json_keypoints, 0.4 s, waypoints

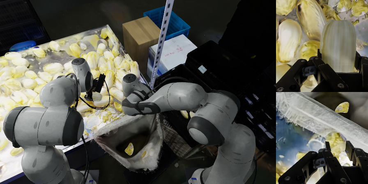R 438 62 109, 0 0 -100, -81 59 0, 33. L 519 327 149, -1 0 -100, -98 18 1, 57. Camera -85 31 1121, 55 -1 -84, -2 -100 0
{"right": {"points": [438.7, 62.1, 229.1, 459.7, 46.3, 109.0, 416.8, 77.6, 109.2]}, "left": {"points": [520.6, 326.4, 269.0, 481.3, 333.4, 149.5, 556.9, 319.9, 148.5]}}

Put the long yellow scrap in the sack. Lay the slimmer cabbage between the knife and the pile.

{"right": {"points": [365.2, 67.4, 228.3, 369.4, 58.3, 108.3, 360.7, 76.5, 108.3]}, "left": {"points": [411.1, 391.0, 251.8, 393.1, 388.0, 131.7, 429.8, 393.6, 131.8]}}
